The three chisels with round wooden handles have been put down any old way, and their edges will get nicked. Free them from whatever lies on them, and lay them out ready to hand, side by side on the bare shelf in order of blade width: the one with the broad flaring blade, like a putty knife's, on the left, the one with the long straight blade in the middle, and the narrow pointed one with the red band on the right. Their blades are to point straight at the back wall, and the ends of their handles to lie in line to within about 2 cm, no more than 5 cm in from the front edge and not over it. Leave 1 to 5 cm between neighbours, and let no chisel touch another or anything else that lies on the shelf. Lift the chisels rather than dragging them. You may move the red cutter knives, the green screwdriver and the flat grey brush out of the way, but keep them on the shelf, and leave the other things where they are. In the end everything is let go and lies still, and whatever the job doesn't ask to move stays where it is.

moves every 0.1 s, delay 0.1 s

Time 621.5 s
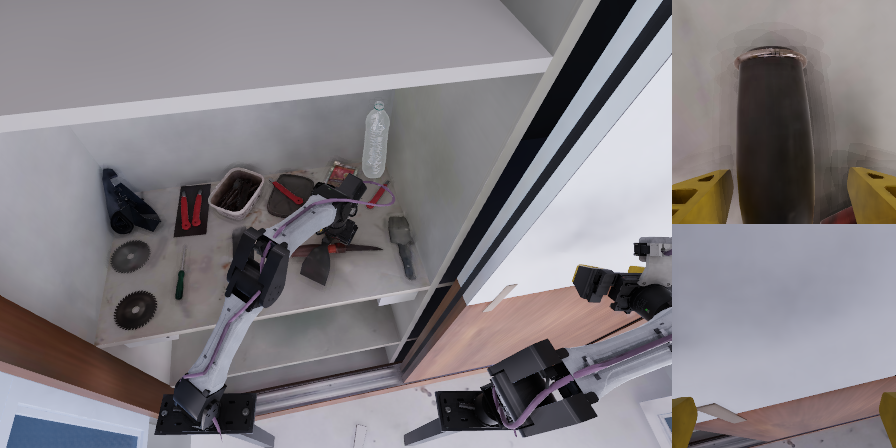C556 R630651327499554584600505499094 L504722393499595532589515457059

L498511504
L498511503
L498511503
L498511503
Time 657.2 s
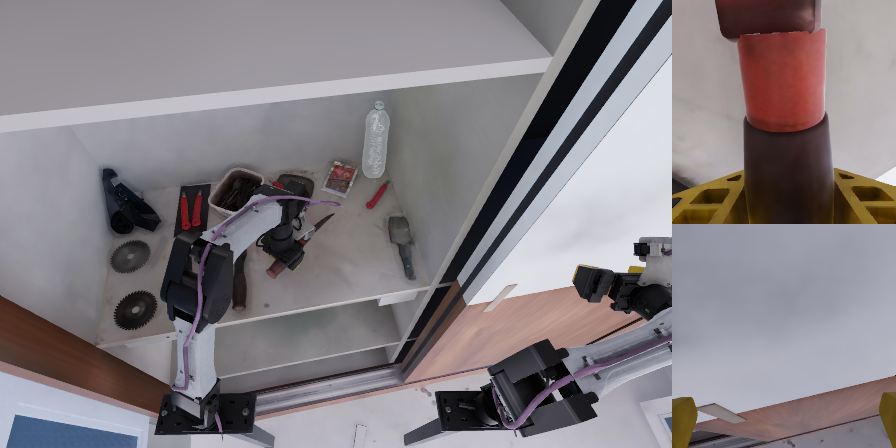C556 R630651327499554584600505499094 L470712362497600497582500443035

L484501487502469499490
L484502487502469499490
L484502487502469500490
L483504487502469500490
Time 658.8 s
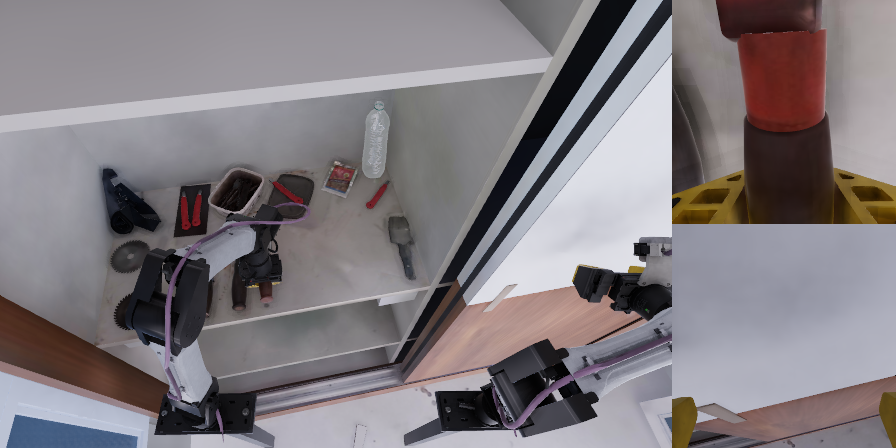C556 R630651327499554584600505499094 L458720352500600500599501516035

L496519496
L496518495498498501490
L495517494497498501490
L495516494497499501490
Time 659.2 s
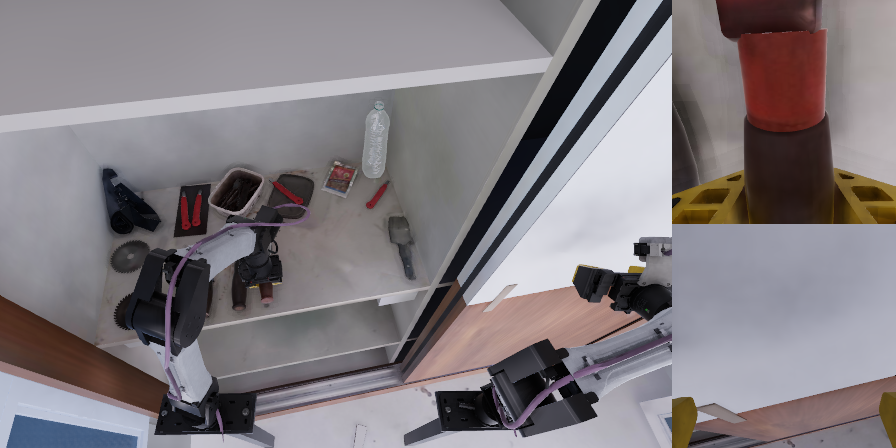C556 R630651327499554584600505499094 L458721352500600500599500516035

L495514494497499501490
L495514494496499502490
L495514494496499502490
L496512494497499501490
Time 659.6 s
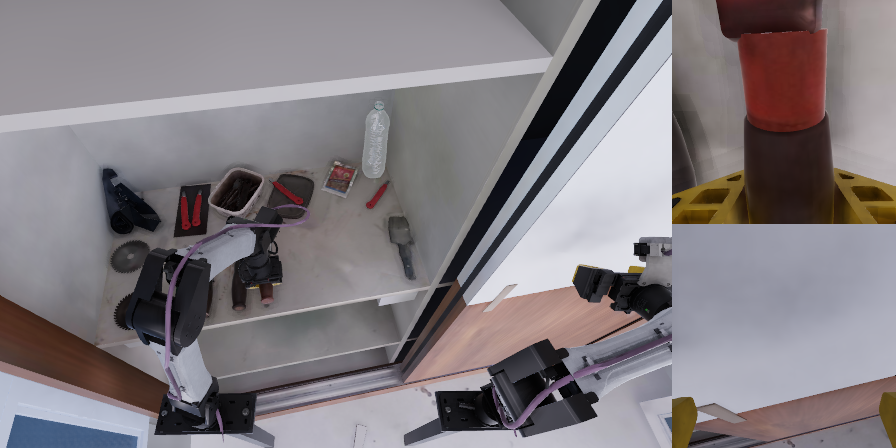C556 R630651327499554584600505499094 L458722352500600500599500517035

L496508496
L498503499
hold
hold
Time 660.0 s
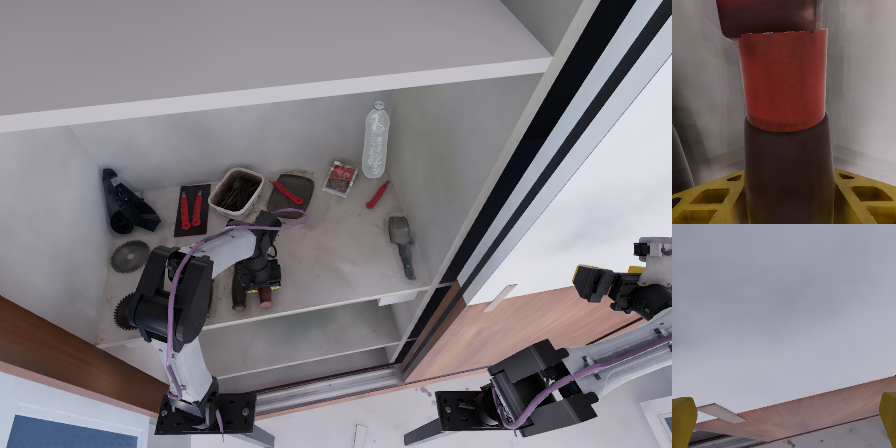C556 R630651327499554584600505499094 L457725351499600498598501517035

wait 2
L501501501
L502502502
L501502502500500501515
L501501502500500500515
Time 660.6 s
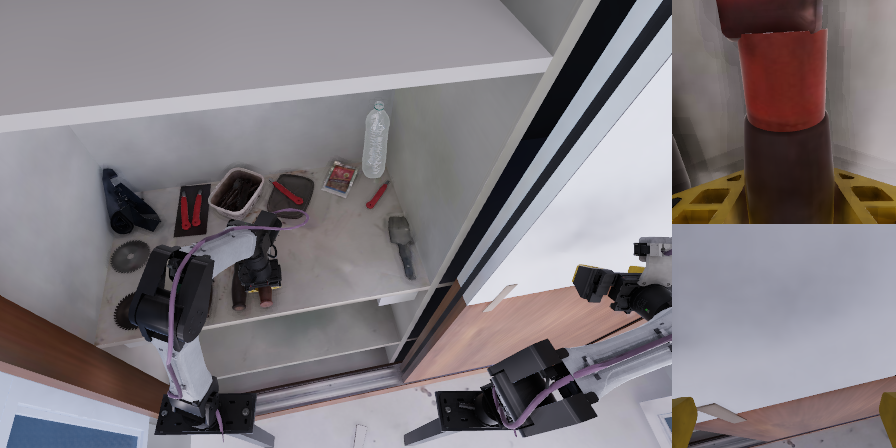C556 R630651327499554584600505499094 L457725351499600498598501518035

L502499503501500500513
L501499502
L501499502
L501499501
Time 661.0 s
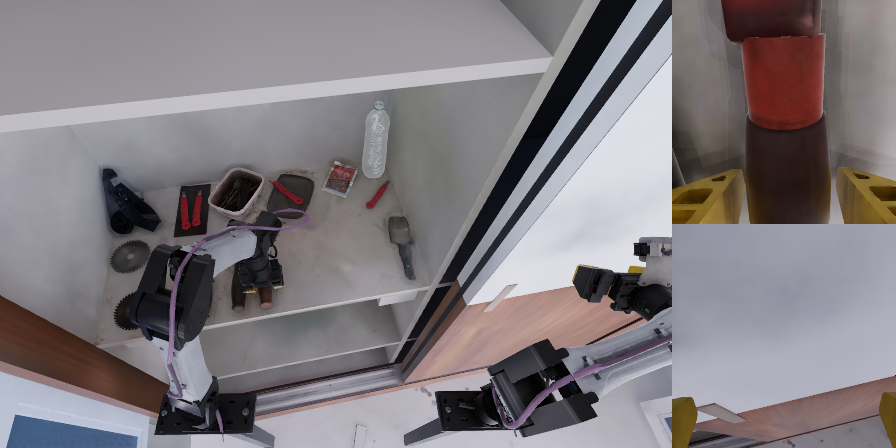C556 R630651327499554584600505499094 L457726351499600498598501518048

L501478501
L501457501
L494440500504500501500
L486431496508500503500
L474436489513500505500
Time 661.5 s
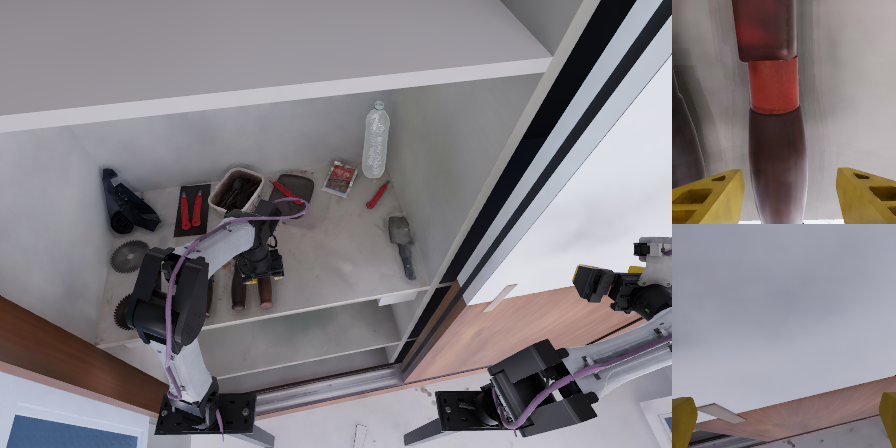C556 R630651327499554584600505499094 L458715355500600502598499518048

L465445488517501506500
L459455489520501508500
L458463490520502509500
L460466494522502509500
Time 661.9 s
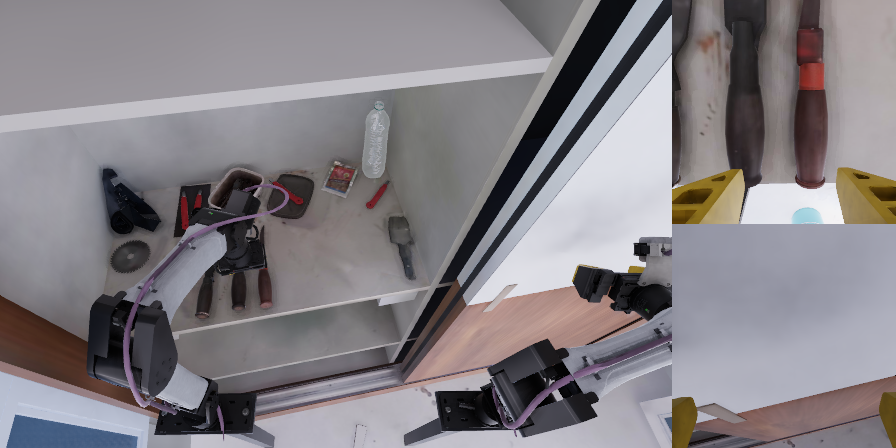C556 R630651327499554584600505499094 L449697352497598522598499520048

L461465500524503508500
L473475502518503507500
L486485504511503505500
L496496505505503503500
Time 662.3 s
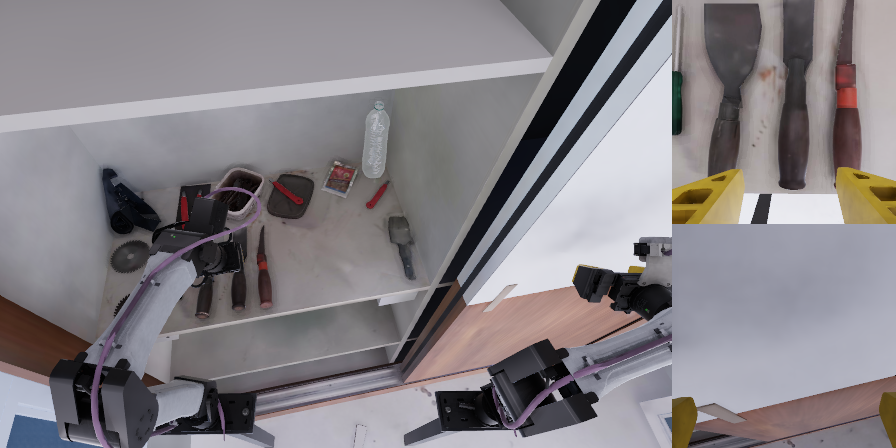C556 R630651327499554584600505499094 L438687351492591541598500520048

L498502503502503502500
L499502502502502502500
L500502502502502502500
L499501502
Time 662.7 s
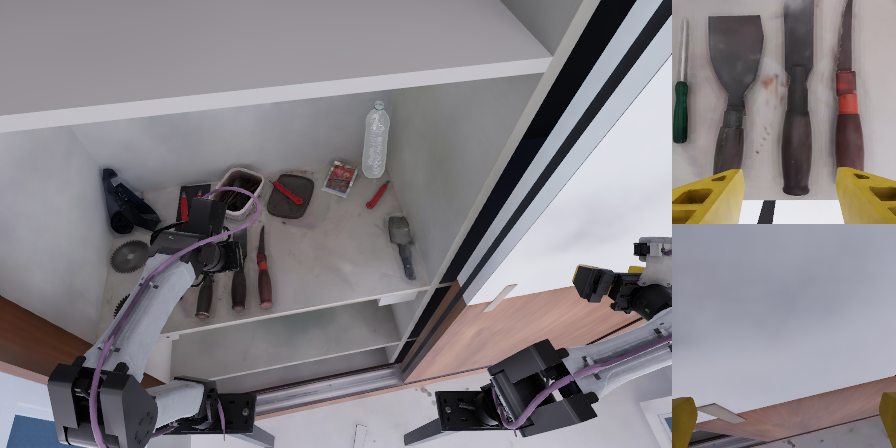C556 R630651327499554584600505499094 L437687352491590543598501518048

L499499502
L499498501
hold
L500498499
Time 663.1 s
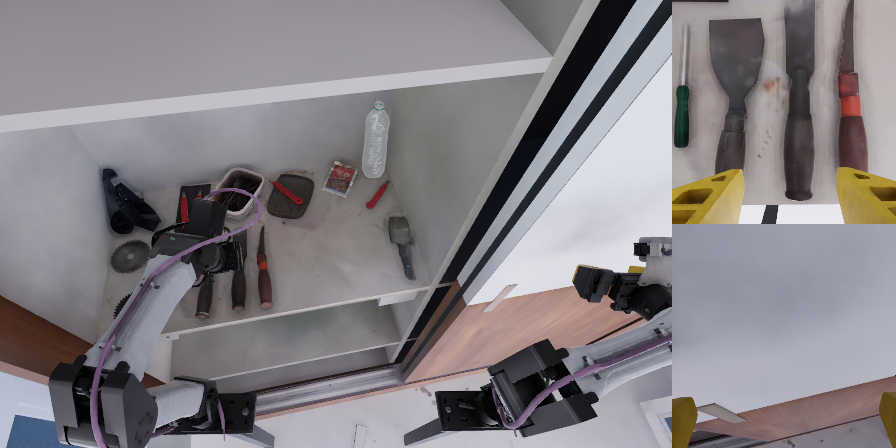C556 R630651327499554584600505499094 L437687352490589544598502517048

L500498499
hold
hold
hold
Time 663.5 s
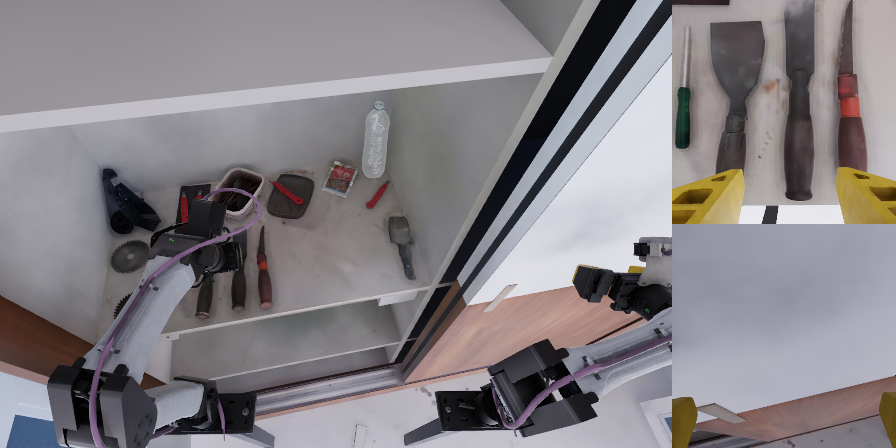C556 R630651327499554584600505499094 L437687352490589544598502517048

hold
hold
hold
hold
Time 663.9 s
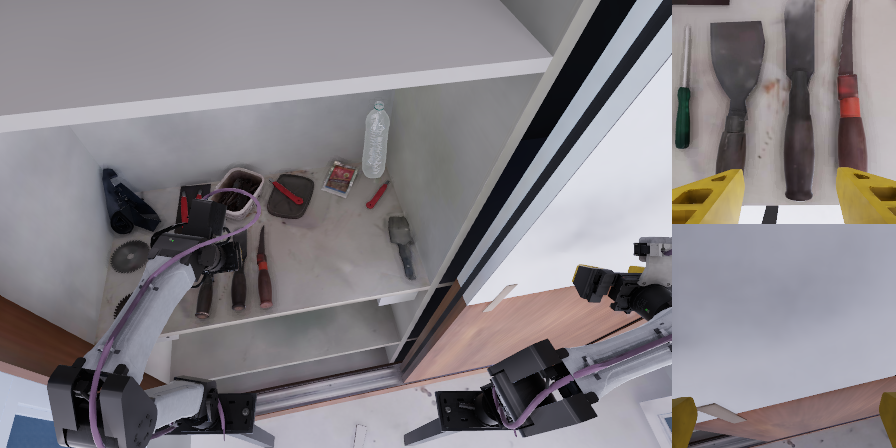C556 R630651327499554584600505499094 L437687352490589544598502517048

hold
hold
hold
hold
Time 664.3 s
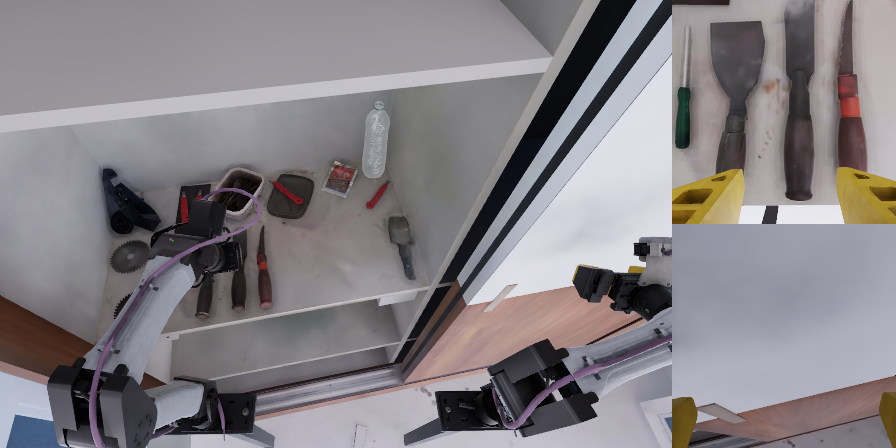C556 R630651327499554584600505499094 L437687352490589544598502517048

hold
hold
hold
hold
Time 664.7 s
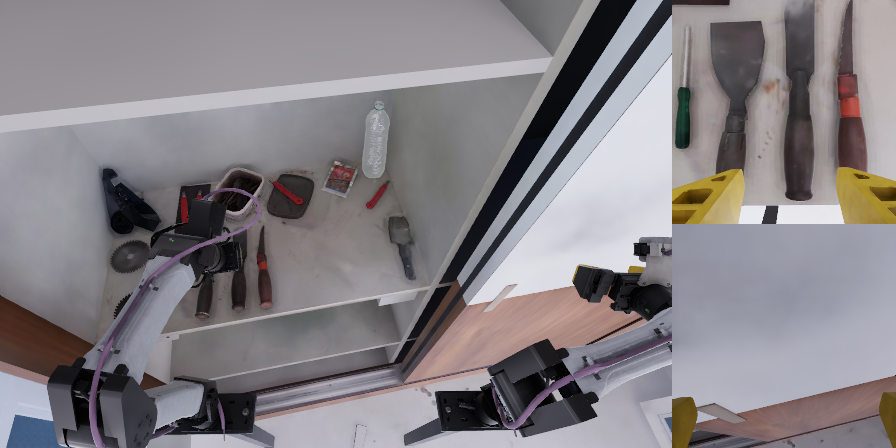C556 R630651327499554584600505499094 L437687352490589544598502517048

done
